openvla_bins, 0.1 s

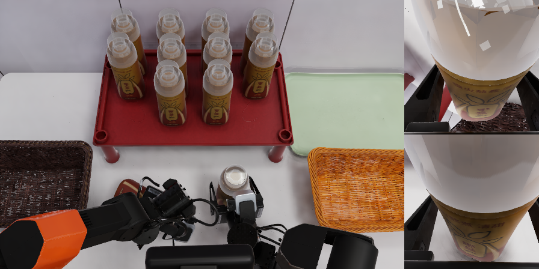R 67 115 830, -17 -76 63, 98 -13 12, 87. L -122 165 837, -10 -2 100, -44 90 -2, 64. Camera 862, 1 -46 -89

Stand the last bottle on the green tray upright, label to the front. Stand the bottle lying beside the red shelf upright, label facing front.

128 128 128 128 128 128 233 128 120 126 147 137 93 133
